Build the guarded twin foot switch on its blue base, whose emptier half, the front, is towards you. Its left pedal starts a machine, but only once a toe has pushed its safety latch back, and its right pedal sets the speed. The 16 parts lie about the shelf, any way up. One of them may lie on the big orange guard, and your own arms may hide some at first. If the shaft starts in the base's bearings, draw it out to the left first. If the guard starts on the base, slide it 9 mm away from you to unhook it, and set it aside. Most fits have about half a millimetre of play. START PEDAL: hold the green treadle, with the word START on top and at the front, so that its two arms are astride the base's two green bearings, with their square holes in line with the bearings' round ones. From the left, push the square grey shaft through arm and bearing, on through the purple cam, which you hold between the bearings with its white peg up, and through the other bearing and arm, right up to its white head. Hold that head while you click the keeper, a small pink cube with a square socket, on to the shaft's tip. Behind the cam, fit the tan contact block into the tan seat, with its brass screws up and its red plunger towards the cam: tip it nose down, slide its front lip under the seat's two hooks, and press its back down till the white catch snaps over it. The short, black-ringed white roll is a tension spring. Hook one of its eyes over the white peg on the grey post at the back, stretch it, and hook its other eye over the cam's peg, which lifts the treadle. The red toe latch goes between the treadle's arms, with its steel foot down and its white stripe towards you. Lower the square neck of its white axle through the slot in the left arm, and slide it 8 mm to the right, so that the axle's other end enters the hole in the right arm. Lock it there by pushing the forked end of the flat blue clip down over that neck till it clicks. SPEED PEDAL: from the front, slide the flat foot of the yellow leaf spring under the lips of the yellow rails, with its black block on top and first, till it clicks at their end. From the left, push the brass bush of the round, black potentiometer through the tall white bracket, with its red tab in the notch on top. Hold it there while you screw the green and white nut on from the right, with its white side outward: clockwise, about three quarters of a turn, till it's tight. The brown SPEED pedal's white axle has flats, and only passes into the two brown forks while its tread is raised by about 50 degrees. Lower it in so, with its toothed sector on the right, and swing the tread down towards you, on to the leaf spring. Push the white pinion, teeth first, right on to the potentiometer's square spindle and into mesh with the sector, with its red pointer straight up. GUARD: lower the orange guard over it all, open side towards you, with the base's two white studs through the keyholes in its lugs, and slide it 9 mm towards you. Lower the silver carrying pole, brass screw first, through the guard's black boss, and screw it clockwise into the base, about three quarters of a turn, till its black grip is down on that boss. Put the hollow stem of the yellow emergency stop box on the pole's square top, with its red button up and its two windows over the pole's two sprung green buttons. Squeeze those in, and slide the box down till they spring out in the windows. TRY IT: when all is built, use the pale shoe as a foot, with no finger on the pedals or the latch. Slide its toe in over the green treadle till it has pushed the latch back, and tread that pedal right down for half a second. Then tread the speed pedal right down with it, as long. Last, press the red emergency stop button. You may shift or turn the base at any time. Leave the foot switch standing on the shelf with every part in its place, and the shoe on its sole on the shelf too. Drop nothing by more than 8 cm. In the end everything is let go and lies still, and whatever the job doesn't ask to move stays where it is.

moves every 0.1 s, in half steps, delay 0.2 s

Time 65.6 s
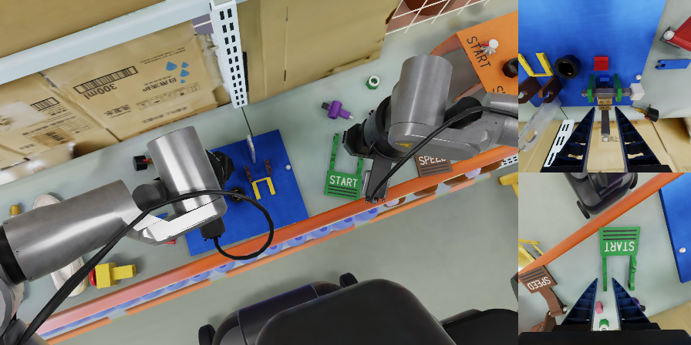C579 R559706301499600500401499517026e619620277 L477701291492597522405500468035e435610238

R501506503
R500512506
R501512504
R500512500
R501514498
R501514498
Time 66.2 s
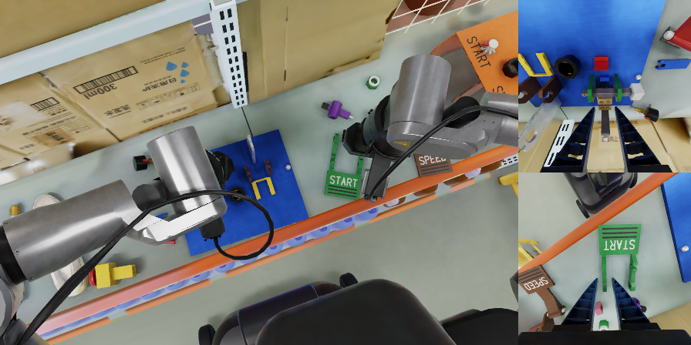C579 R559708302499600501401499517026e619620277 L477701291492597522405500468035e435610238

R501514498e490492505
R501512498e490490505
R501508503
R499504502
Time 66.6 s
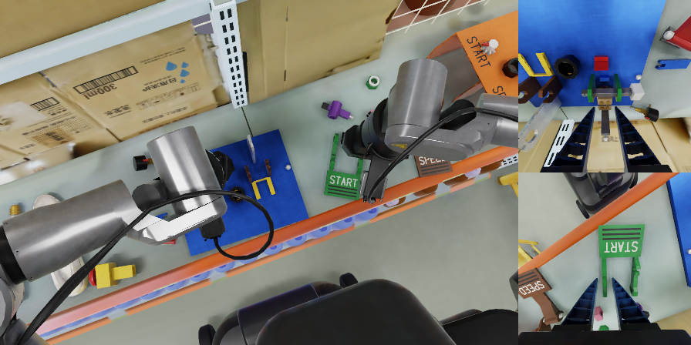C579 R559710301499600500401499517026e618620277 L477701291492597522405500468035e435610238

R500502500499500497474
R500502500499500497474
R499500502500500500487
R500500500500500500493
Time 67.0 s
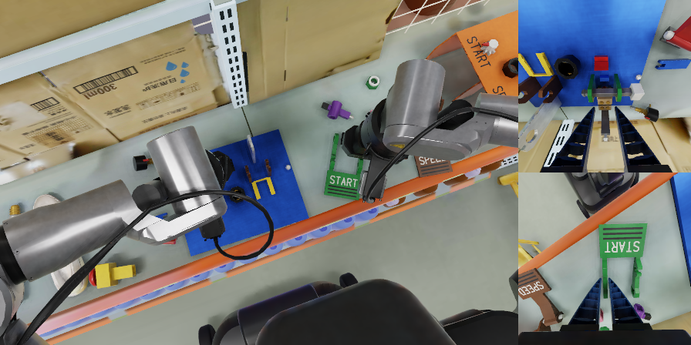C579 R559711301500600500401500517008e617620278 L477701291492597522405500468035e435610238

R500500500500500500493
R500500500500498500493
R500488500
R500476500
R499480502
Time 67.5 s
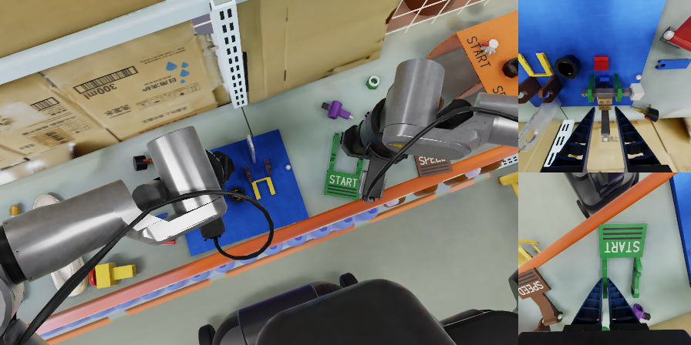C579 R560711301500600499401500516008e617620278 L477701291492597522405500468035e435610238

R499492502
hold
hold
hold
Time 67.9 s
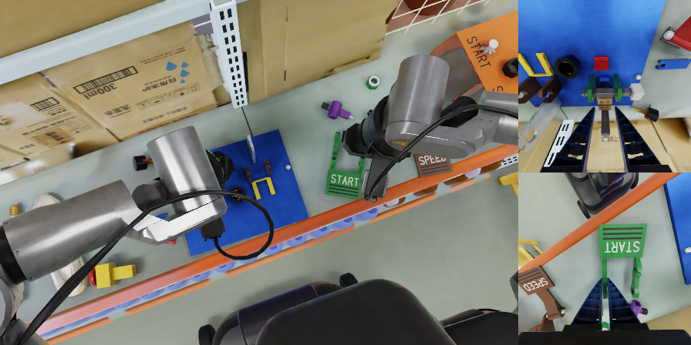C579 R560708301500600500401500516008e618619277 L477701291492597522405500468035e434610238

L496496499499494497500e497500497
L487484494495480490500e487500489
L478468489488462479500e474500477
L476452484480450469500e464502468
L480436483478444462500e459502462
L486422483478444455500e457500455
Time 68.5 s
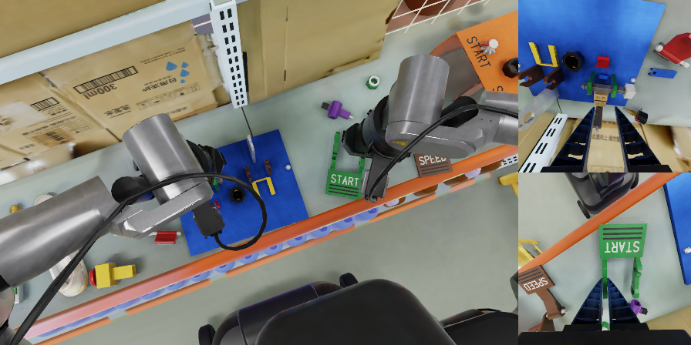C579 R559708301500600500401500516008e618619277 L475696289499599514413506451035e431610235

L493412483480448452500e460500454
L495410488483456453500e464500455
L496424492489468463500e473500464
L497452495493482477500e484502478
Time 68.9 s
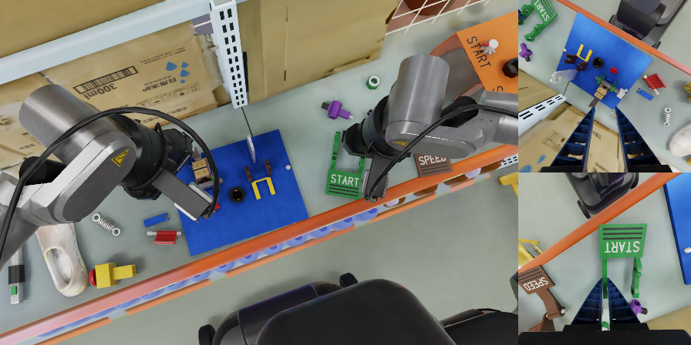C579 R559708301500600500401500516008e618619277 L473677285532595503446521419035e423610226

L499482497497494491500e494502492
hold
hold
hold
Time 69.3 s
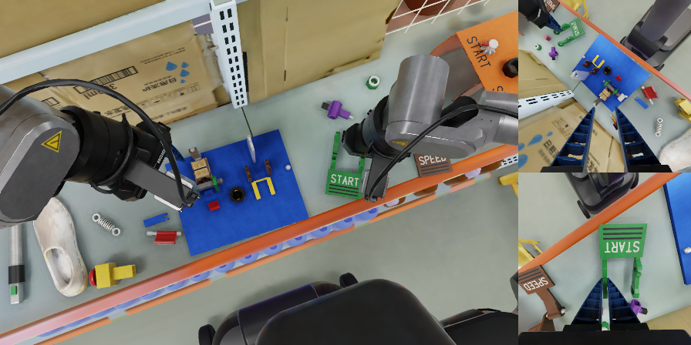C579 R559708301500600500401500516008e618619277 L472671285541591504454524414035e420610222

hold
L501510498499494497500e495506496
L501528496495484488500e483522486
L500552494489472476500e470542476
L497572489484458466500e463558463
L492582485480448462500e459564449
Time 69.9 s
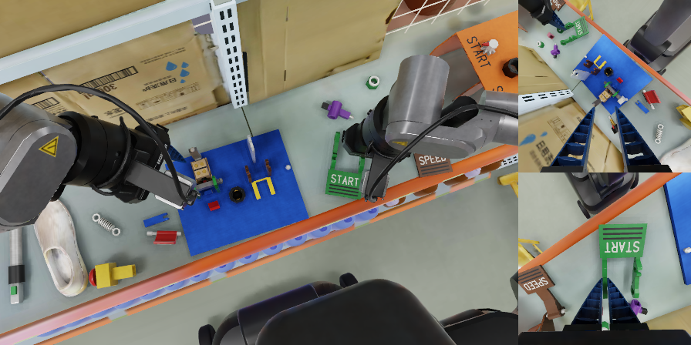C579 R559708301500600500401500516008e618619277 L473674284546589505463524410035e418613220

L485584481478444464500e462562440
L477580478479444468500e469554438
L476570478479448474500e475542438
L477556478483458480500e484530451
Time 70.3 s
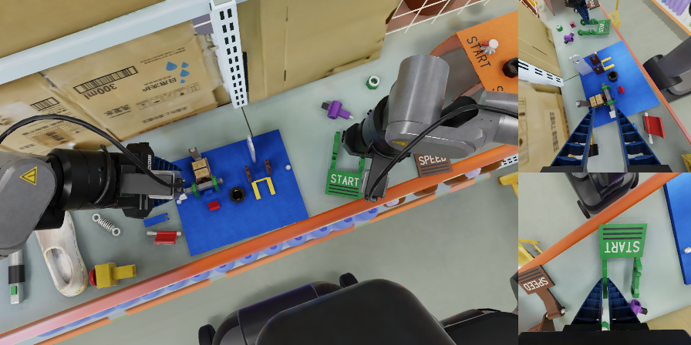C579 R559708301500600500401500516008e618619277 L470692282565574517510514401035e410625209

L486534485489474488500e491516468
L494514492495490496500e496506486
hold
hold
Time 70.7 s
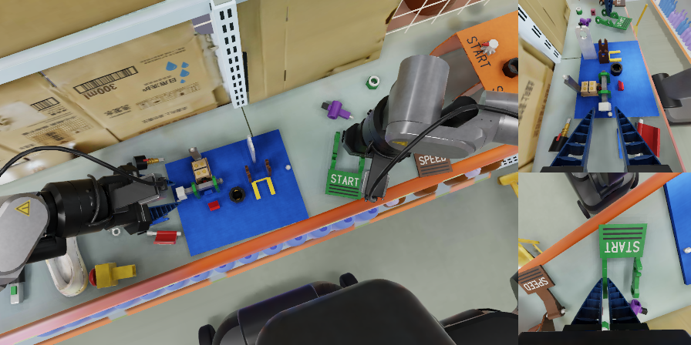C579 R559708301500600500401500516008e618619277 L467699279567570524530503405035e408630202

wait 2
L501504503496500499500
L505508504
L506508506494502498500
L505504506
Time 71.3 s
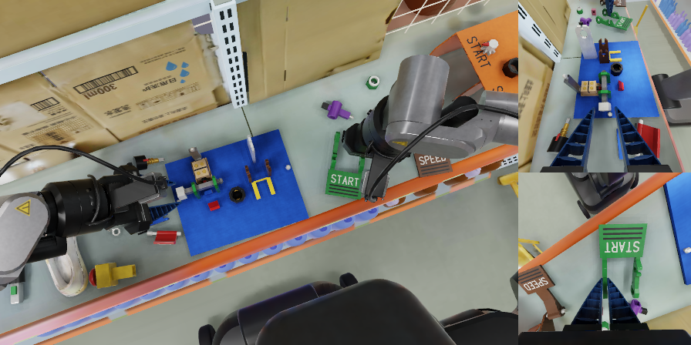C579 R559708301500600500401500516008e618619277 L467700279568570523531502405035e408630202

L505502504
L508504502
L510506503
L510506503
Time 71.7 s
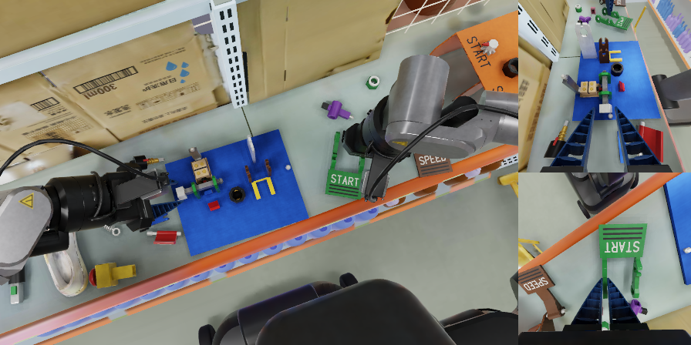C579 R559708301500600500401500516008e618619277 L468701280568570521530500405035e408631204

L508506502
L508506502
L508506502
L510506501
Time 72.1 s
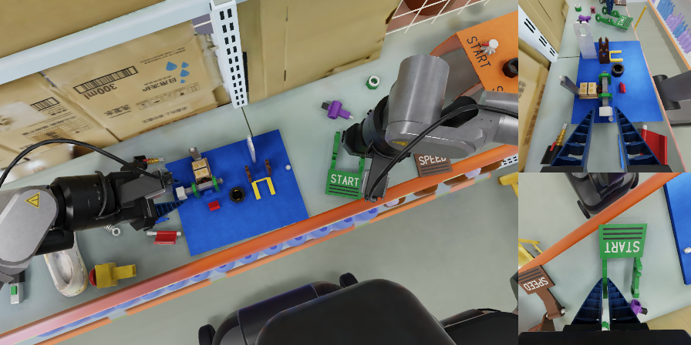C579 R559708301500600500401500516008e618619277 L469702280568570521530500405035e408632205

L510506501
L508504500
L504502501500500500465
L502502501500500500465
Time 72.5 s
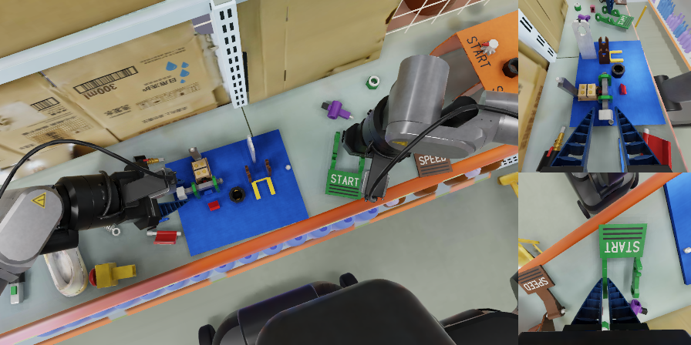C579 R559708301500600500401500516008e618619277 L470703280568570521530500405035e409633206

L502500501500500500479
L502500501500500500479
L502500501500500500479
hold
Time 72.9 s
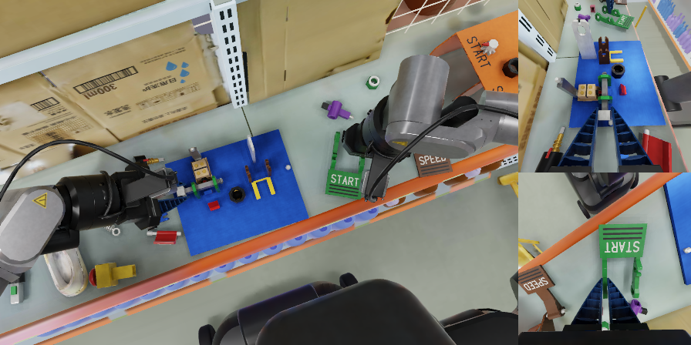C579 R559708301500600500401500516008e618619277 L471704280568570521530500405022e409633206

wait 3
L490502497504500501490
L482502492508500502490
L470502489
L468502488
L476502490
L478502491
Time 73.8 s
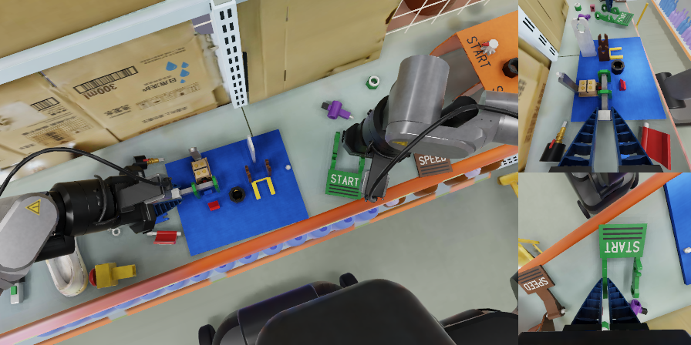C579 R559708301500600500401500516008e618619277 L467704279567570524530504405022e408632203

L476502490
L476502490
L478500491
L478500491
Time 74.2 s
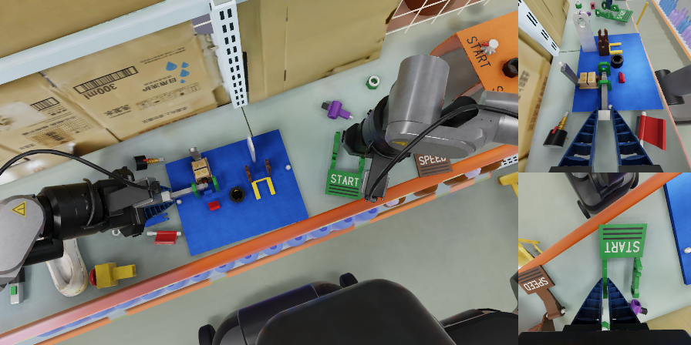C579 R559708301500600500401500516008e618619277 L463704278567570524530504405022e407632201

L480500492
L483500493499498502490
L485500495
L485500495
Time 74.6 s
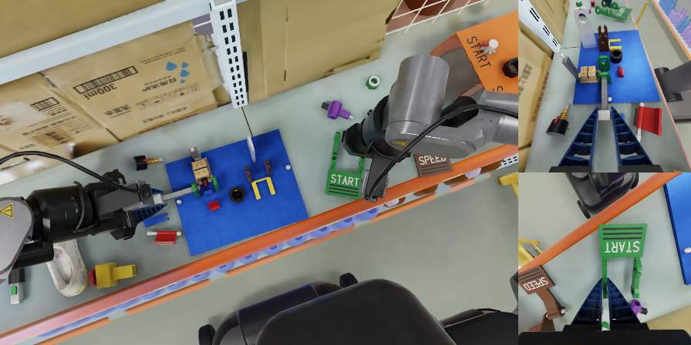C579 R559708301500600500401500516008e618619277 L459704276567570524530504405022e407631199

L485502493
L487500494
L489500496
L489498496
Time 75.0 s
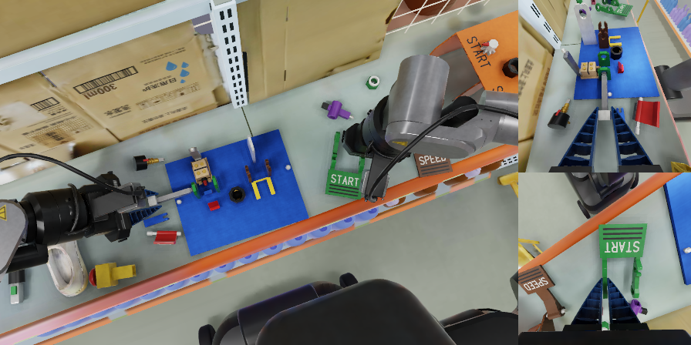C579 R559708301500600500401500516008e618619277 L456704275566571524530504405022e407631198

L490500497
L490500497
L491498495
L491498495
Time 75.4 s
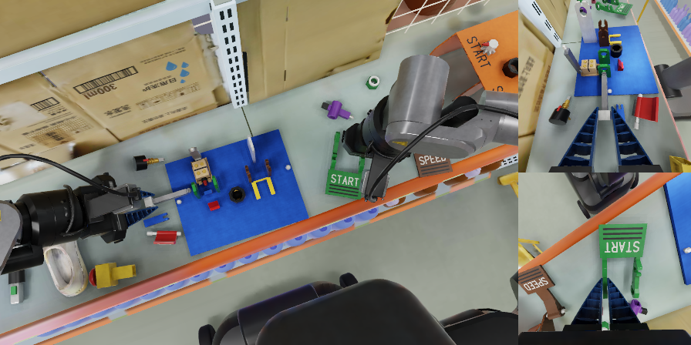C579 R559708301500600500401500516008e618619277 L455704275566571524530504405022e407631198

L490500497
L489500496
L489498495
L489498495
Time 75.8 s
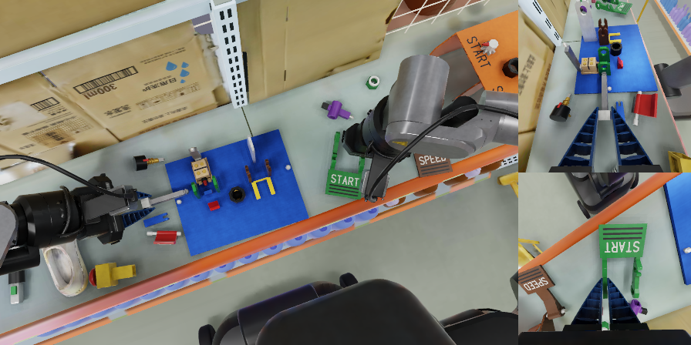C579 R559708301500600500401500516008e618619277 L453704274566571524530504405022e407630197

L490500497
L492500498
hold
hold
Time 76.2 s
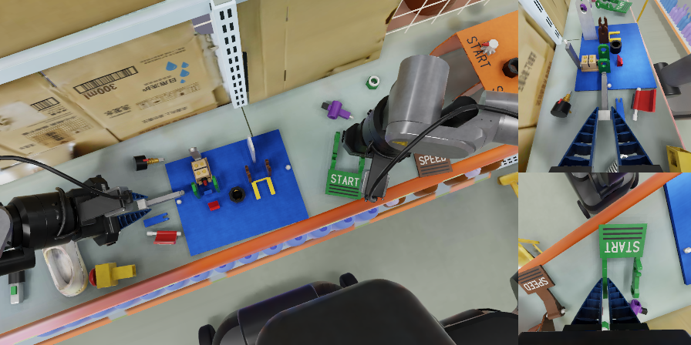C579 R559708301500600500401500516008e618619277 L452704274566571524530504405022e407630197

hold
L502498501508500502490
L506498502517500507490
L509500499522500509490
L507502498517500507490
